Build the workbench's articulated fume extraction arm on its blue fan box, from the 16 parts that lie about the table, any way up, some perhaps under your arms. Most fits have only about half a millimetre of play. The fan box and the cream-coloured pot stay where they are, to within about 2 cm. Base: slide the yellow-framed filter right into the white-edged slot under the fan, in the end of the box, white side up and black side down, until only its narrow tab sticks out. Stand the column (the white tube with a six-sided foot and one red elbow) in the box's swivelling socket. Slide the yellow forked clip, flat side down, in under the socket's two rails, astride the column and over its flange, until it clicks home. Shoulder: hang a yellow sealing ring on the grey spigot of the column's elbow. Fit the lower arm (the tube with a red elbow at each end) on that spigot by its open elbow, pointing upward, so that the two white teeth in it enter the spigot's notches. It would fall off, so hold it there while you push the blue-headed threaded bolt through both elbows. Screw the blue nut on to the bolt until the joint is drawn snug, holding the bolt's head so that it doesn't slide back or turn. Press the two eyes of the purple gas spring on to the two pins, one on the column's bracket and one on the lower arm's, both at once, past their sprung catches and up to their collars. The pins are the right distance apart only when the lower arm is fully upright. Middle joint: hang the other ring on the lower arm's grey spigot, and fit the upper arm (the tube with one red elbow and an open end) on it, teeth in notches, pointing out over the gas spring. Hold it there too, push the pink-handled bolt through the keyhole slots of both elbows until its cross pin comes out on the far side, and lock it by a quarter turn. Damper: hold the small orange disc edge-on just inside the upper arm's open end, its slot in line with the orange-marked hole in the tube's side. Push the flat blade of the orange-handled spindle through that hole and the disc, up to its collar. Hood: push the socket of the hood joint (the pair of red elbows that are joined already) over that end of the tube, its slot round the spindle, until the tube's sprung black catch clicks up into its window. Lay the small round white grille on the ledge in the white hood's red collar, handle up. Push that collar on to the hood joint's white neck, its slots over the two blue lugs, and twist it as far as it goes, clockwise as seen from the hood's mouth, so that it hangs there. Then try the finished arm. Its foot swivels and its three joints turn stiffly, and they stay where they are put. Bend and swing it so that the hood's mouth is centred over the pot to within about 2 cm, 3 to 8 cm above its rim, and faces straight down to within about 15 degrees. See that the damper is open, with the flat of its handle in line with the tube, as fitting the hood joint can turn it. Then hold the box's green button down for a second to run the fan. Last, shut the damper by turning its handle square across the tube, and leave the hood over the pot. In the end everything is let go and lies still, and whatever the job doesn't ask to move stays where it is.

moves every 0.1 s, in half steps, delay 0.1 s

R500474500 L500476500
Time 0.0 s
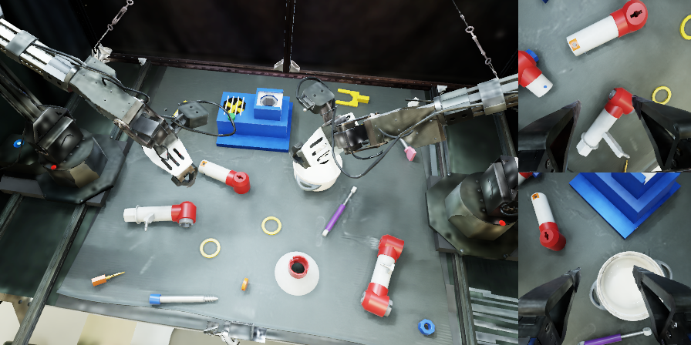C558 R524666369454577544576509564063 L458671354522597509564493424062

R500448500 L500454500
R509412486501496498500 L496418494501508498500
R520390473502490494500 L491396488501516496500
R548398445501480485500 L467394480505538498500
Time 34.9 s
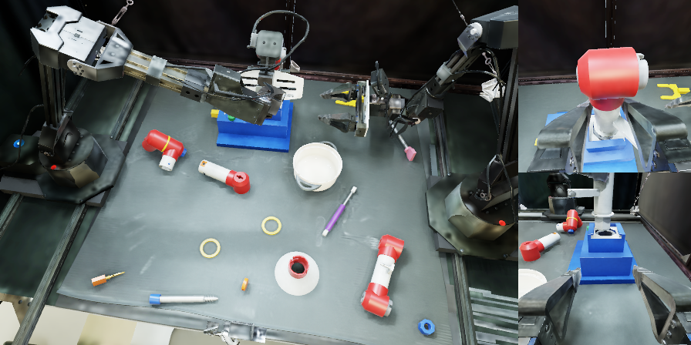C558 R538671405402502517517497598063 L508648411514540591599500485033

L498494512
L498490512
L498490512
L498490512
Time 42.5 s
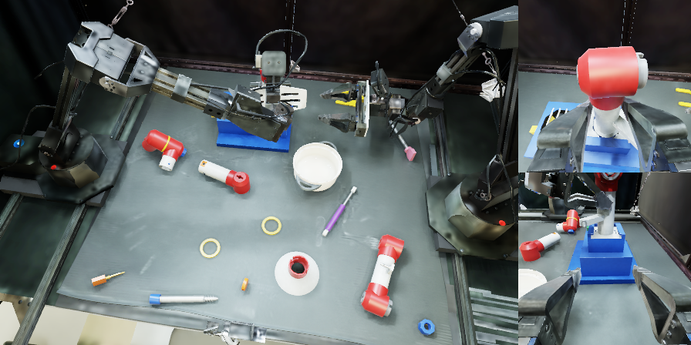C558 R538671405402502517517497598063 L507658412499535593600500501033

hold
hold
hold
hold
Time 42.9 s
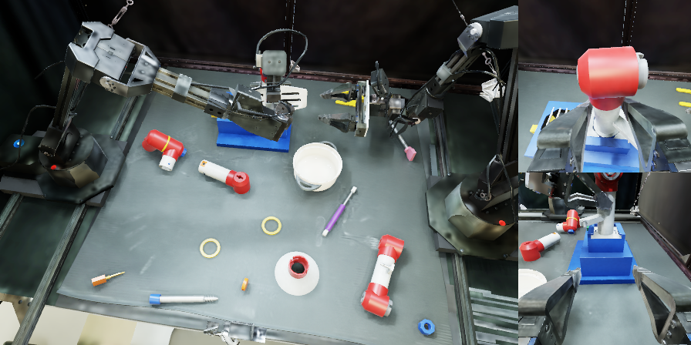C558 R538671405402502517517497598063 L507658412498536593600500502033

hold
R507500517507508492469 L500502500500500500516
R515500540516516485469 L500500500500500500516
R532498565527528473482 L500502500500500500513
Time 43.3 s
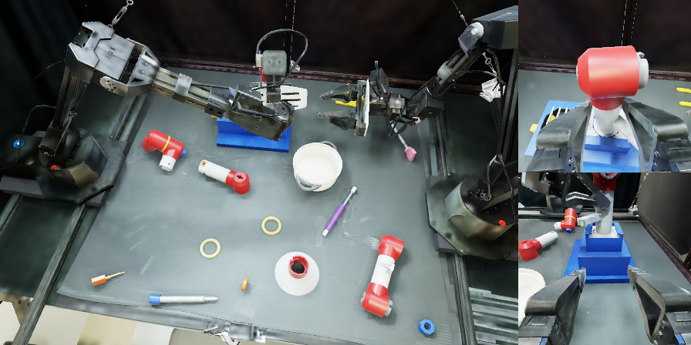C558 R538671407402504519519495598043 L507659412498537593600500502040

R547498583529538466500 L497492501
R566494594532546458500 L498484487
R580490597529548455500 L500480470
R599488591526550452500 L502476454
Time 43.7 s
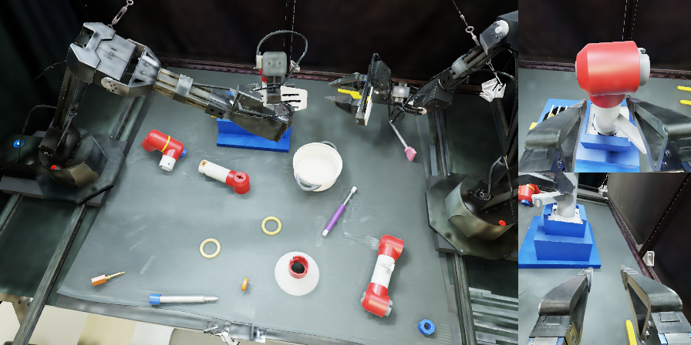C558 R546670420411519542536471589033 L507659412497537593600500503048

R610484585522550451500 L503474439
R624482568516550450500 L496482435487510506500
R630482553510550450500 L490494435476516515500
R637482533501548451500 L478500437463524519500
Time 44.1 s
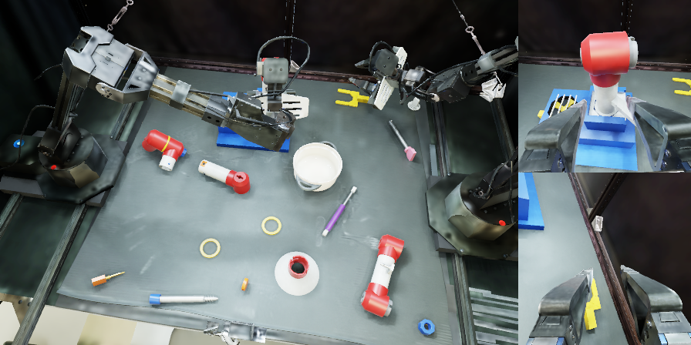C558 R565667433436536568545446571033 L507657403498541591600503500048

R639484514495546456500 L470504436458530521500
R638492490485542458500 L462508424451538523500
R635498473478540460500 L459512415447544523500
R629510449467536462500 L460520405446548519500
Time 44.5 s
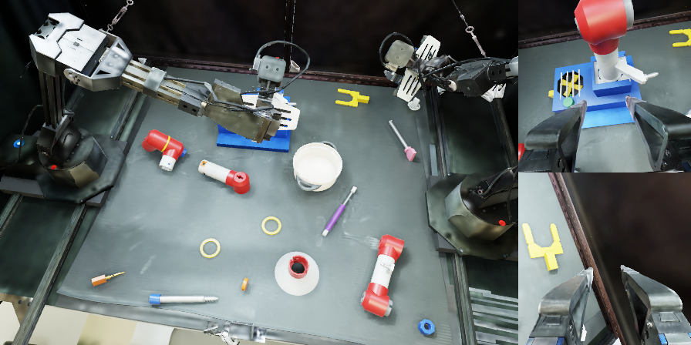C558 R589664434469552579544434561033 L502659392507564577597515479048

R619520435460534469500 L465530398447550517500
R605532417450528473500 L470538389447552513500
R592540406444520478500 L475542382447554511500
R551550399435508491500 L479536375446556502500
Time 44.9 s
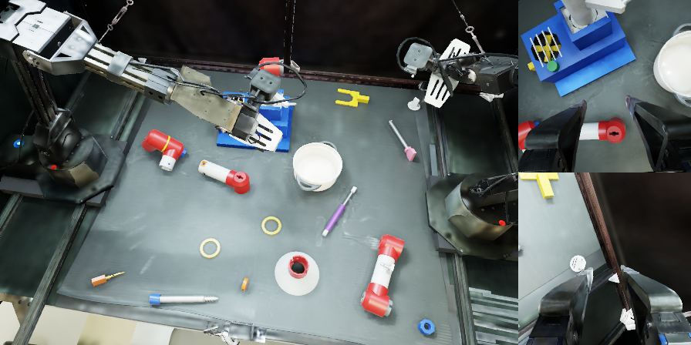C558 R609668422495574567541441569033 L496665374518586548583513446048

R518554398430498506500 L482532372446554495500
R474548418434486523500 L488520368445552487500
R446538438442480536500 L491514367447552483500
R425532471453478549500 L498500370449548471500
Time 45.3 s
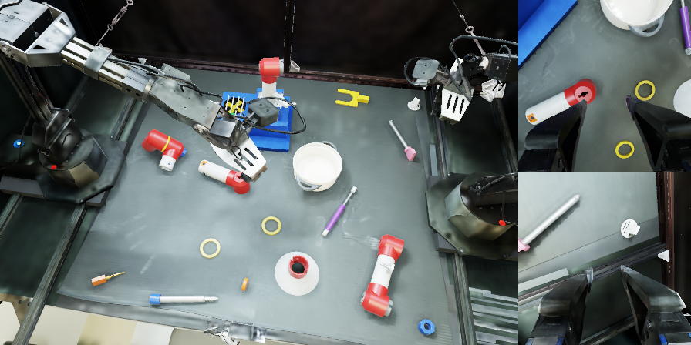C558 R611677404489594532537474589033 L494671353530595510560489421048

R418526498462478557500 L503486374450544463500
R421522524474482559500 L515468395456532450500
R427518544485488558500 L522458416462520441500
R436514560494494557500 L529454462476502438500
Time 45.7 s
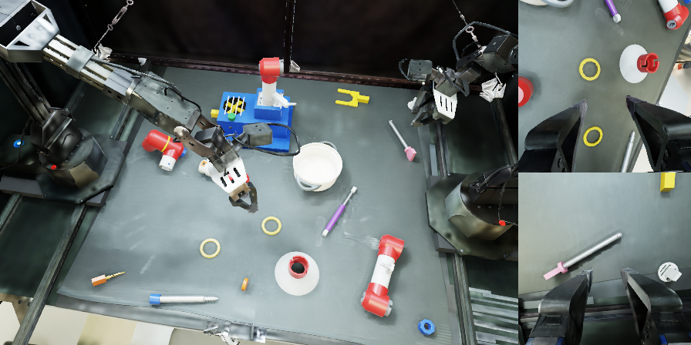C558 R596683404453588507524505597033 L497667331554579471527451417048

R443512569500498558500 L533456502486486438500
R457508578508502554500 L529464532498480442500
R476502555507506534500 L517476530504484461500
R482502555509508533500 L511482545507478464500
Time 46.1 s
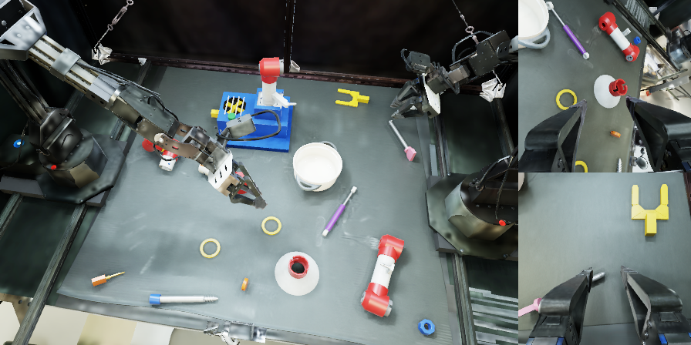C558 R589686414430571509521509597033 L503660334579555474515441420048

R484504567516508533500 L508490577516464463500
R488504574519510537500 L505496610527454461500
R497502567517512530500 L490512628538450471500
R501500556515512524500 L479528635543446482500
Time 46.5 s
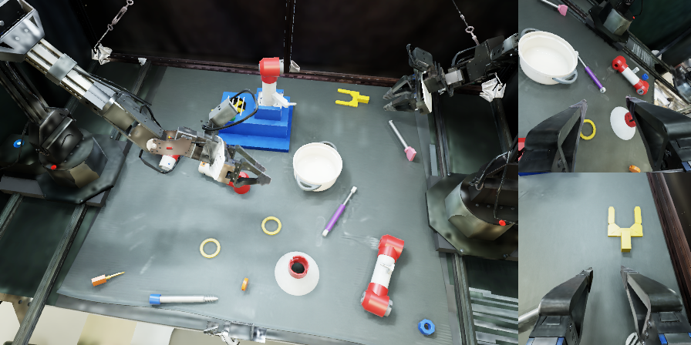C558 R586687423420558517523503597033 L505658348592539497520446418048

R502498535510508514500 L469542633549448488500
R501496520504504508500 L463550631553448494500
R500492511 L459552619555452494500
R501494509 L459552606557456495500
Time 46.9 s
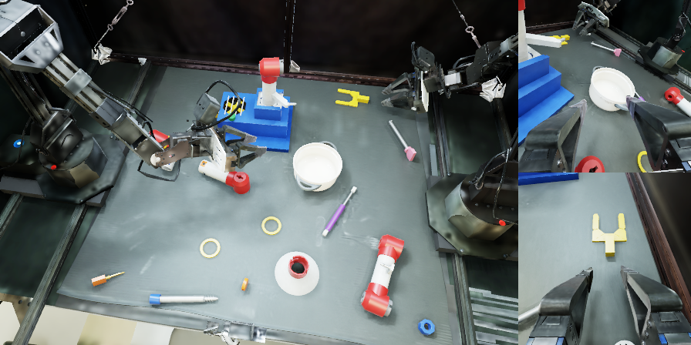C558 R586688427417552523527501596033 L501664372590526536543467416048

R502494507 L459542585555466496500
R501494509 L458530568548472496500
R502494507 L463522550539480499500
R501496504 L467516537530486500500
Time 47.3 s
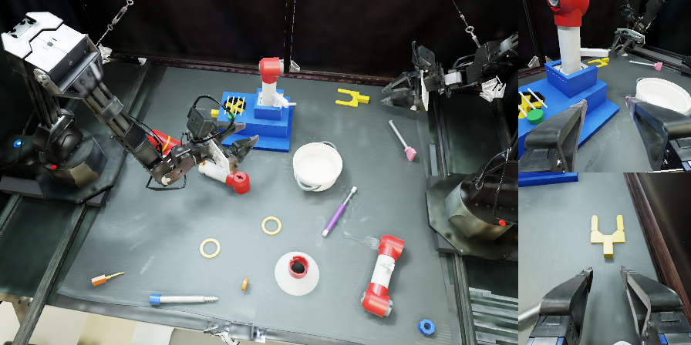C558 R586687428417551523527501596033 L496670385581508558559489420048

L475510523518492502500
L482508515511496504500
L487506508507498505500
L489508507505498504500
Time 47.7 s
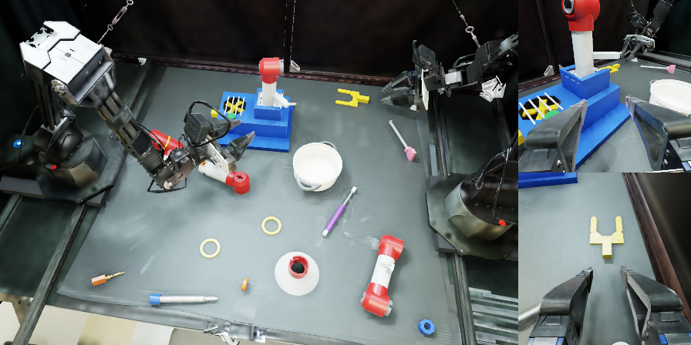C558 R586687428416550523527500596033 L494670388578502562562495422048

L489508507505498504500
L487508506505498504500
L490504505
L495502502
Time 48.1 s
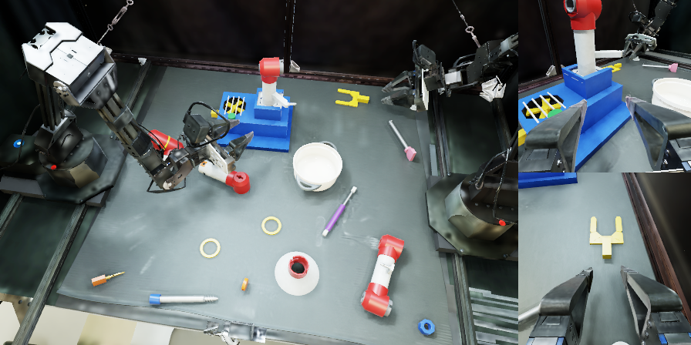C558 R586687428416550523527500596033 L493671389578502563563496422048

hold
hold
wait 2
R483512505
R469520508
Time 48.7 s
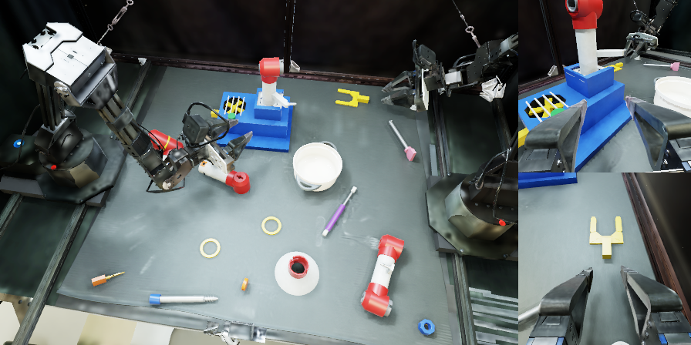C558 R586687429417550523527501596033 L492671389578502563563497422048

R468522507
R466518505
R471516504
R473514505
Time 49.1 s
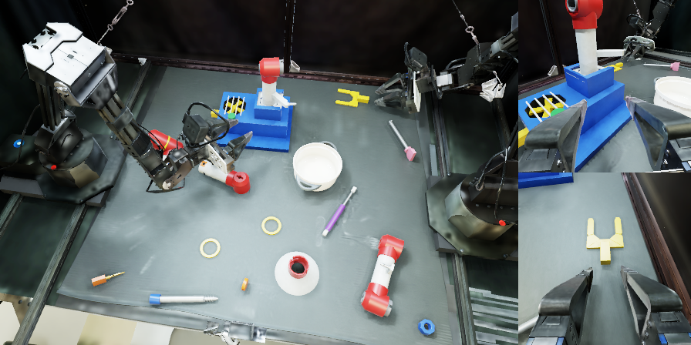C558 R582690430417550524528501596033 L492671389578502563563497422048

R478510501
R480508501
R482508502
R480510501
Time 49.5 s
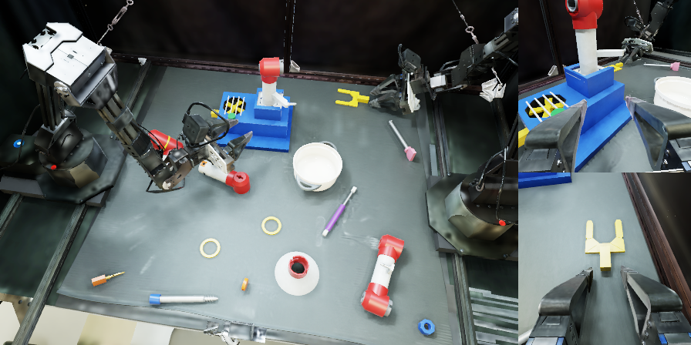C558 R579692431417550524528501596033 L492671389578502563563497422048

R483508500
R485506501
R484506498
R487504500
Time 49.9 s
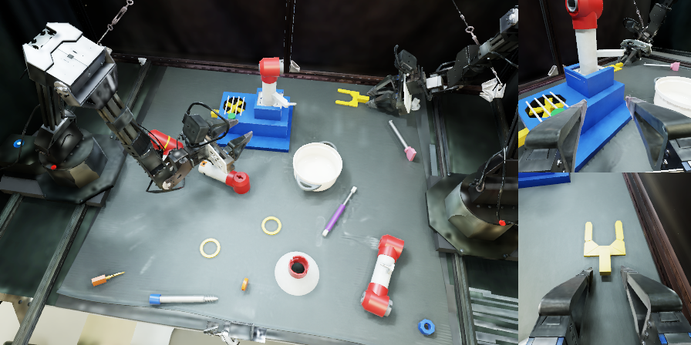C558 R577693432417550524528501596033 L492671389578502563563497422048

R489504496
R492504497
R492504497
R493504495
R493504495
R493502495
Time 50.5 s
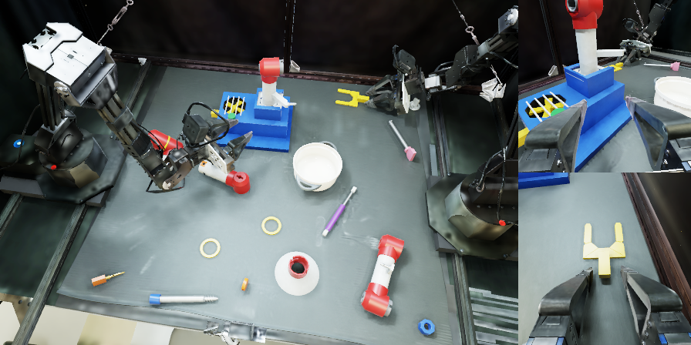C558 R577693432417550524528501596033 L492671389578502563563497422048

R495504496
R495502496
R496502494
R498504495
R498504495
R497502497
R498502495
R498504495
R498502495
R497502497
R498504495500498500467
R498504495500498500467
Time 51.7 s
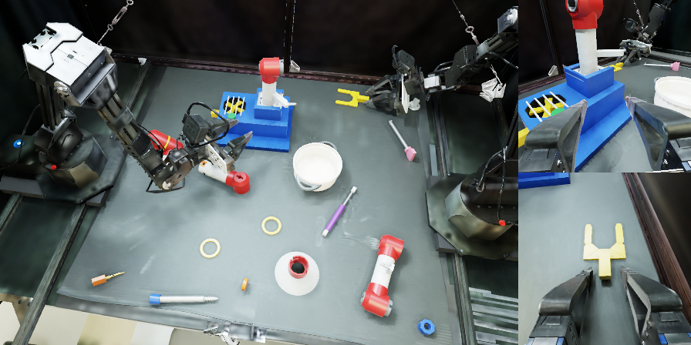C558 R576693432416549523527500596026 L492671389578502563563497422048

R503502499498502499481
R506502500498502499488
R506502500498502499488
R506502502500502500488
R506502500
R506504500
R504502501
R506504500
R506502502
R506502502
R506502500
R506502502
R506502502
R506502502
R506502502
R506502500
R506502502
R506486502
R506468502
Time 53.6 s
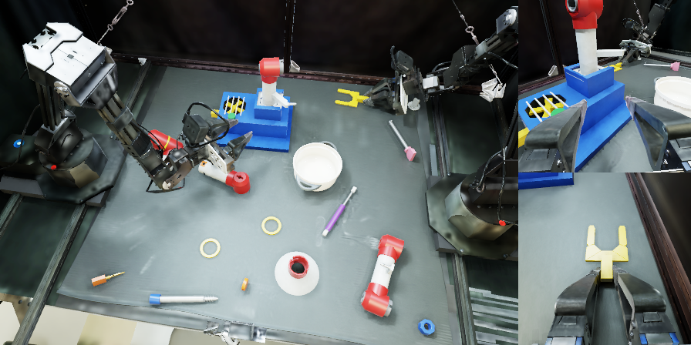C558 R575693431416549523526500597013 L492671389578502563563497422048

R498444499
R489420496500500500490
R447422476502496501490
R411434457504492499490
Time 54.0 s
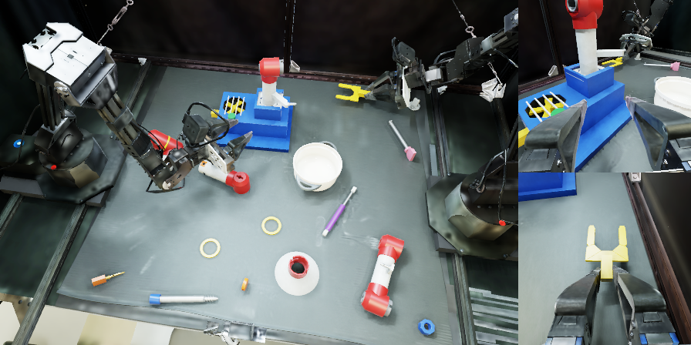C558 R574686430417551522526501596013 L492671389578502563563497422048

R391442437504490501490
R389444430501490503490
R402446424501492503490
R410448420501492504490
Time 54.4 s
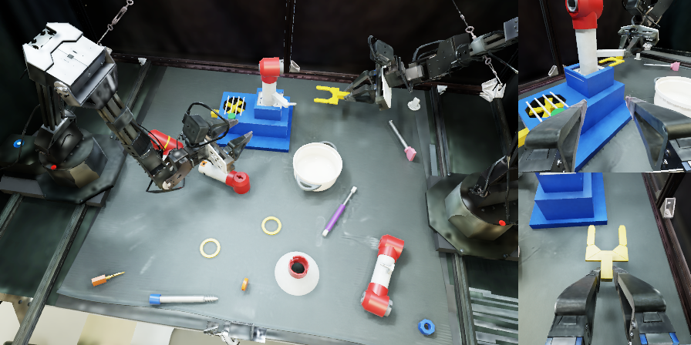C558 R553676417416552515518500598013 L492671389578502563563497422048

R421454431501494504490
R430462441499496504490
R443472469
R451482493
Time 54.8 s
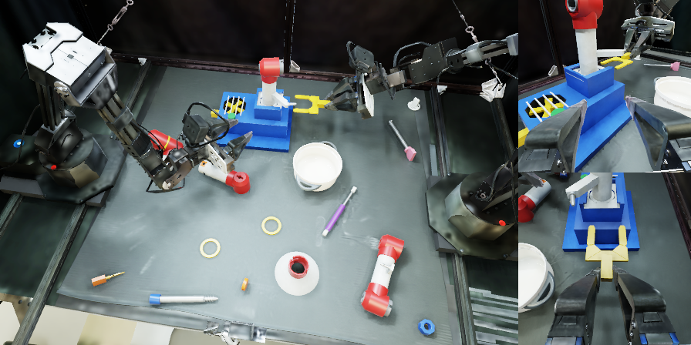C558 R539671406415551511513500599013 L492671389578502563563497422048

R472486507
R489486513501504504490
R497488514501504504490
R499488515501504504490
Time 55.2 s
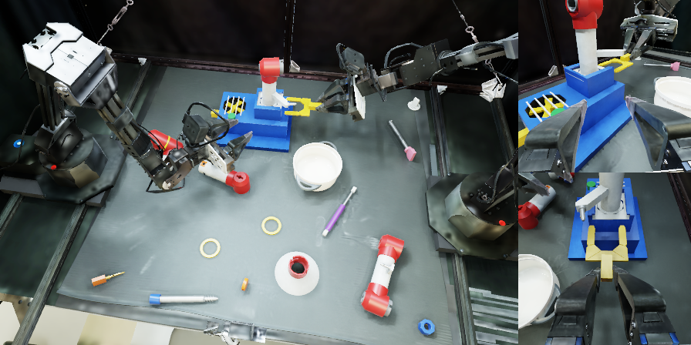C558 R536671405415551511513500599013 L492671389578502563563497422048

R500488513
R500490511
R500490511
R499492508
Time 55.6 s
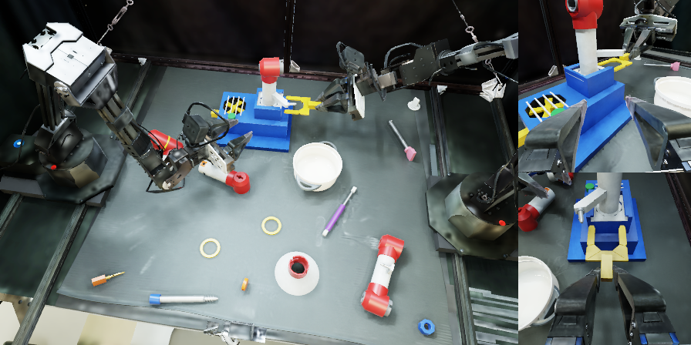C558 R535670406414550511513500599013 L492671389578502563563497422048

R501496504
hold
hold
hold
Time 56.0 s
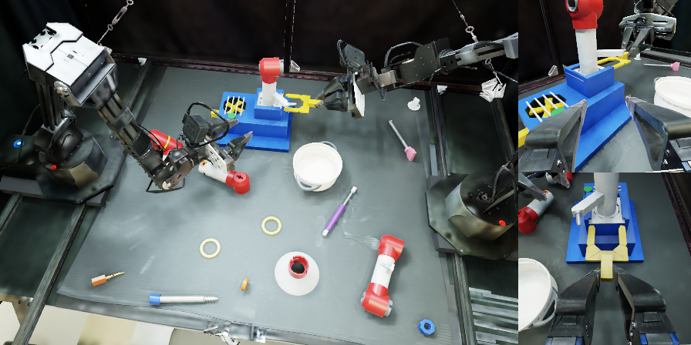C558 R536669406414550512514500599013 L492671389578502563563497422048

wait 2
R498500499
R495496502502498501490
R492498504
R494500504504498499490
R496502501
hold
R496500499
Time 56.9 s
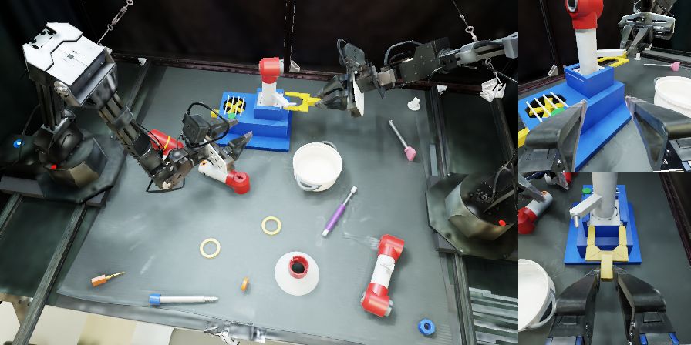C558 R535669407414549513514499599013 L492671389578502563563497422048

R497502497
R496502499
R497502497
R497502497
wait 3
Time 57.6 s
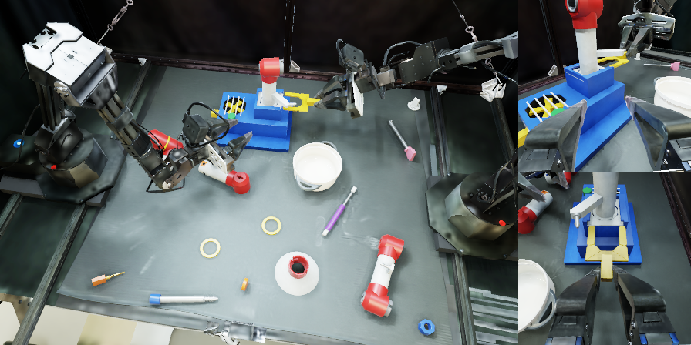C558 R535669407414550512513498599013 L492671389578502563563497422048

hold
hold
R499500497499498502490
R498500499501498504490
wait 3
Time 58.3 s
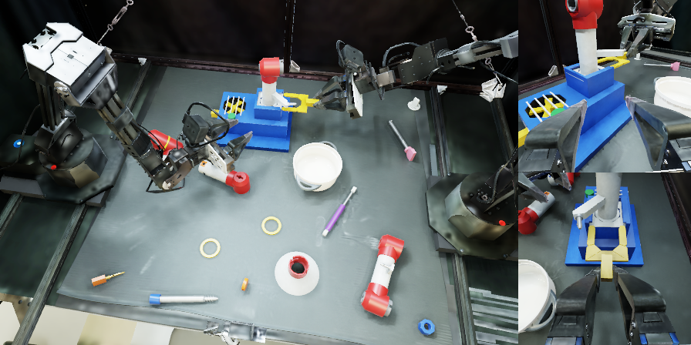C558 R534669407413548511512498599013 L492671389578502563563497422048

R504502499
hold
hold
hold
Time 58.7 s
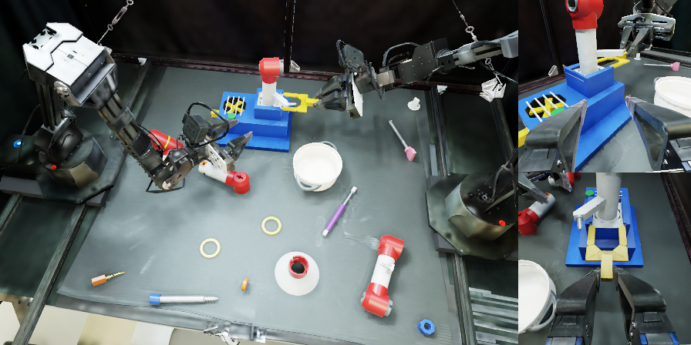C558 R534669407413548511512498599013 L492671389578502563563497422048

R503504499
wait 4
R497498501
R496500501
R493500502498500499490
R490500503
R481498506
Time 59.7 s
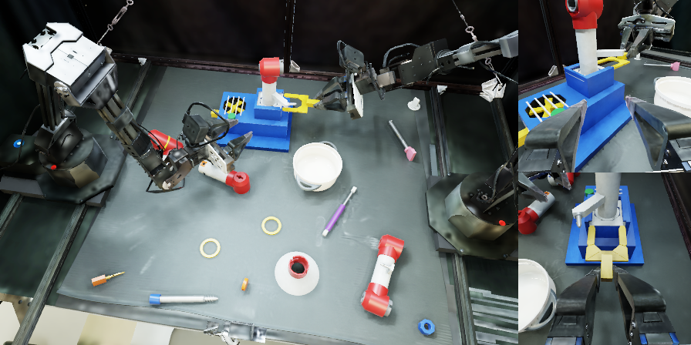C558 R535670407413548511512499599013 L492671389578502563563497422048

R472494507
R467494503
R461492503
R455490501
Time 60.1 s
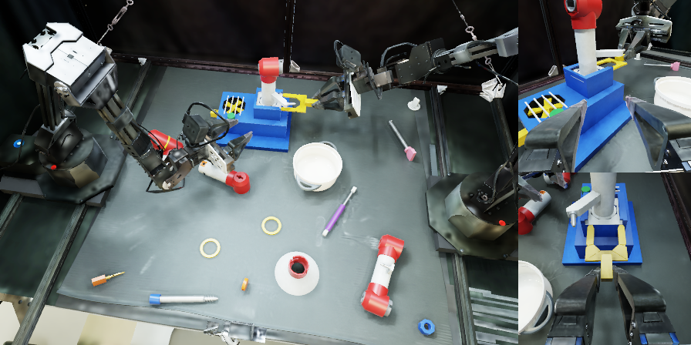C558 R533671408414549512513499599013 L492671389578502563563497422048

R452490497
R453488496
R451488495
R451488495
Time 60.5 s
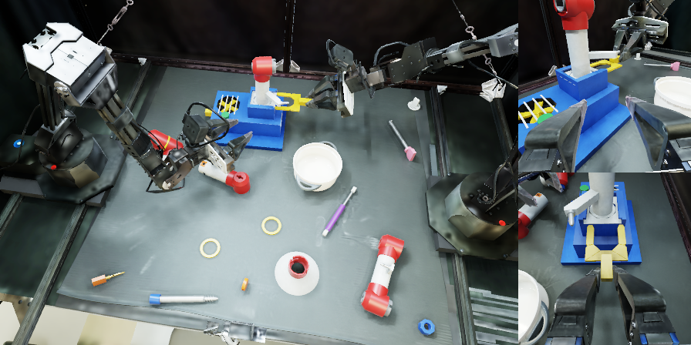C558 R530671409414550513514499599013 L492671389578502563563497422048

R449488494
R451486493501494504490
R454486492501496503490
R457486491
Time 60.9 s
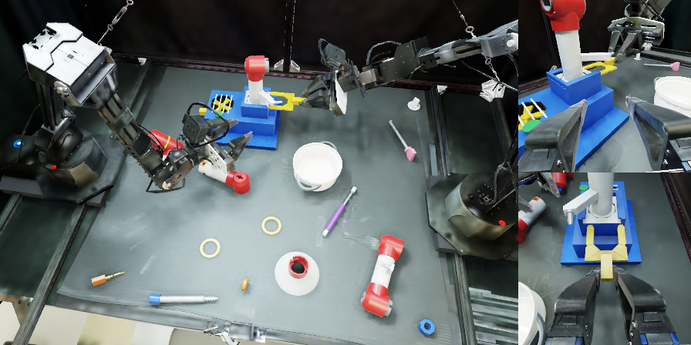C558 R526671410414550512514499599013 L492671389578502563563497422048

R458484491501496504490
R461488490501494504490
R461486490501494504490
R461484490501496504490
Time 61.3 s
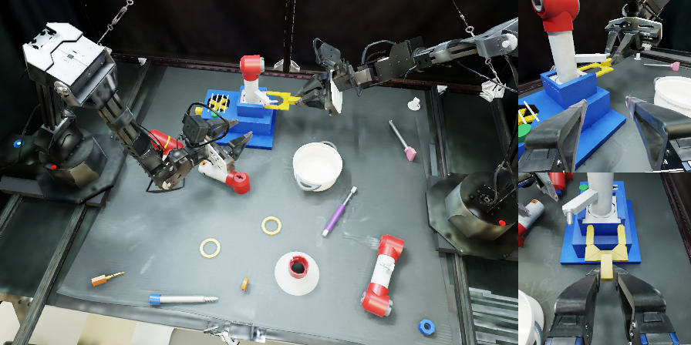C558 R523671411414550512514500599013 L492671389578502563563497422048

R466484488
R469486487501496503490
R471484485501494503490
R473486486501494503490
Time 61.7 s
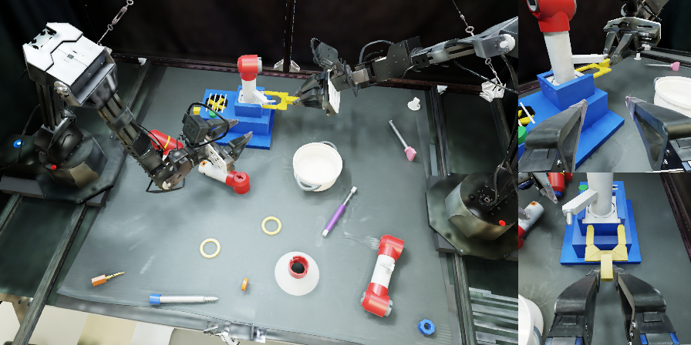C558 R522671411414550513515500599013 L492671389578502563563497422048

R473486486503494503490
R473486486503494503490
R473486486501494503490
R473486486501494503490
R473486486503494503490
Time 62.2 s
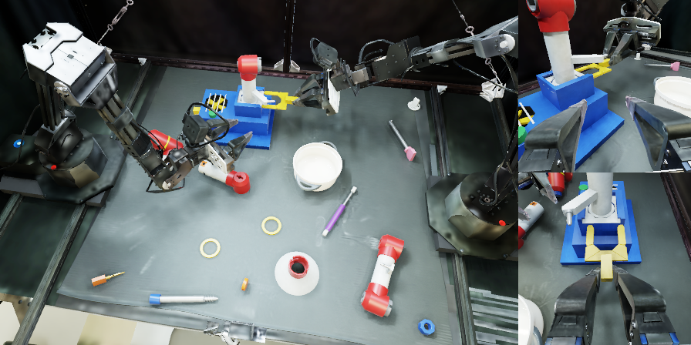C558 R522671411414550512514500599013 L492671389578502563563497422048

R474486484502494505490
R473486486502494505490
R475486487
R474484484501496503490
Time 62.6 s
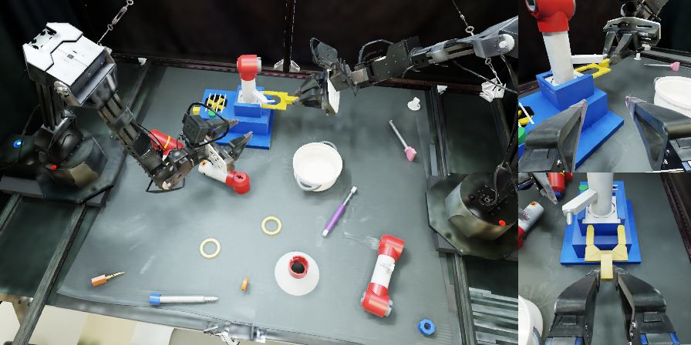C558 R522671411414550512514500599013 L492671389578502563563497422048

R475486487
R482484485
R490484486
R494480487503498503490
R495482485
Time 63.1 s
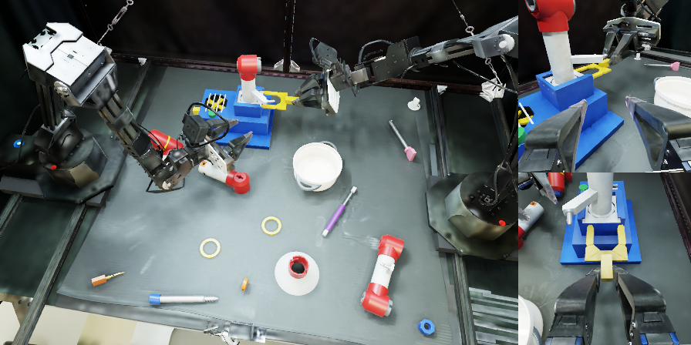C558 R522671411414550512514500599013 L492671389578502563563497422048

R493484489
R493486495
R492484497
R494486498
R494486498
R494488500
R494488500
R494488500
R494488500
R494490500
R492490497
R493492495
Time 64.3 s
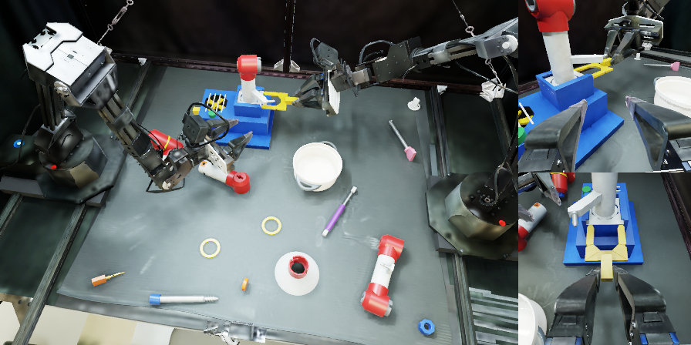C558 R521670410414549512514500599013 L492671389578502563563497422048

R493492495
R495492496
R496490499
R494492498
R494492498
R494492498
R494492498
R494494498
R496494499
R495494496
R497498497
R497496497
R496498499
R496496499
R497498497
R497498497
R497498497
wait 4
R492500499
R485500501
R481500499
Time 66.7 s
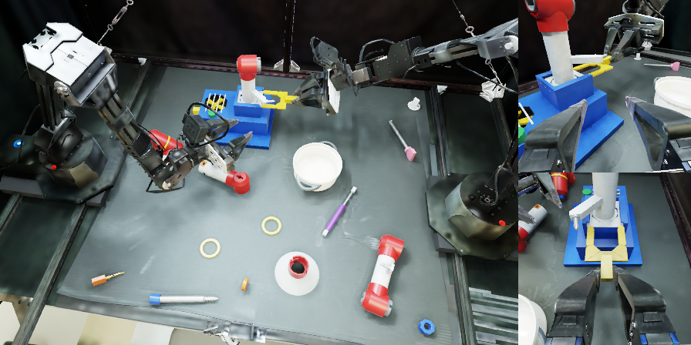C558 R521669410414549513514498599013 L492671389578502563563497422048

R481504499
R484508503
R490516505
R490514503
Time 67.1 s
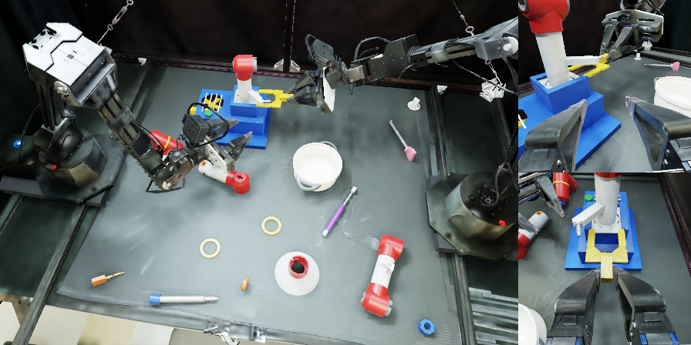C558 R518667410413548513513498599013 L492671389578502563563497422048

R495516502
R497516501
R501516503
R503514503
